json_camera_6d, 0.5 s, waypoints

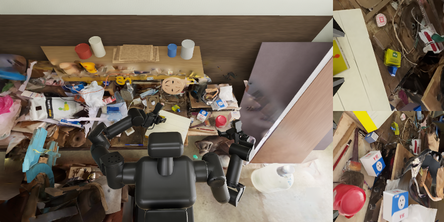R 411 117 1271, -35 -36 86, 91 -34 23, 107. L -38 48 1368, 41 -6 91, 78 55 -31, 61. Camera 1321, 2 -49 -87
{"right": {"position": [0.411, 0.117, 1.271], "rotation": [-0.209, -0.869, -0.448, 0.912, -0.339, 0.232], "gripper": 0.107}, "left": {"position": [-0.038, 0.048, 1.368], "rotation": [0.480, -0.834, -0.272, 0.776, 0.549, -0.312], "gripper": 0.061}}

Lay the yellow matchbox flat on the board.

{"right": {"position": [0.411, 0.117, 1.271], "rotation": [-0.209, -0.869, -0.448, 0.912, -0.339, 0.232], "gripper": 0.107}, "left": {"position": [-0.053, 0.080, 1.353], "rotation": [0.545, -0.800, -0.250, 0.722, 0.600, -0.343], "gripper": 0.056}}
